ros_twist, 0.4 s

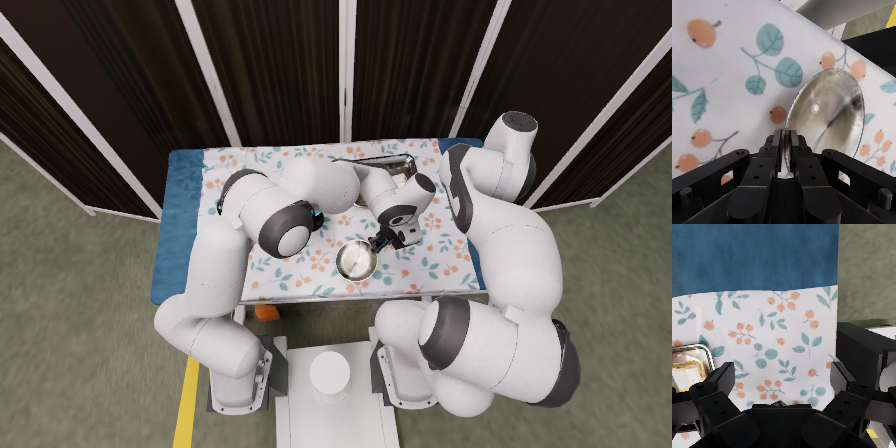R 338 -417 302, -1 -1 -100, -100 2 1, 85. L 321 -175 60, -16 33 -93, -39 85 36, 7. Camera -188 -35 1235, 46 -1 -89, -3 -100 -1

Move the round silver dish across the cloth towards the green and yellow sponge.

right_twist: {linear: {x: 0.000, y: 0.000, z: 0.000}, angular: {x: 0.00, y: 0.00, z: 0.00}}
right_gripper: {position: 0.085}
left_twist: {linear: {x: 0.000, y: 0.000, z: 0.000}, angular: {x: 0.00, y: 0.00, z: 0.00}}
left_gripper: {position: 0.000}
